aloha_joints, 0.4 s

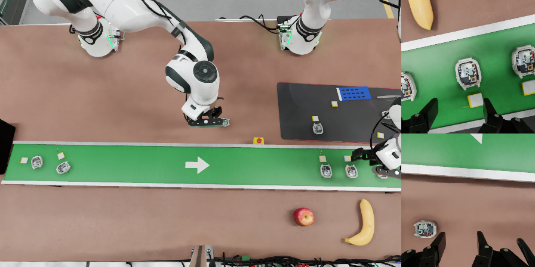R joints 43 40 8 -82 -7 122 50, 467 21 124, 1 -2 -100, 7 -100 2, 49. L joints 6 28 3 -100 -4 127 25, 649 634 134, -1 -3 -100, -22 -97 3, 67. Camera 859 22 1055, -33 -1 -94, 0 100 -2
[0.109, 0.485, 0.055, -1.750, -0.073, 2.219, 0.437, 0.74, 0.754, 0.698, 0.132, -1.438, -0.118, 2.131, 0.870, 0.54]

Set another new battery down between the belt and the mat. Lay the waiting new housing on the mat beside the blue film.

[0.046, 0.375, 0.016, -1.930, -0.008, 2.308, 0.485, 0.74, 0.632, 0.519, 0.148, -1.726, -0.081, 2.253, 0.693, 0.55]
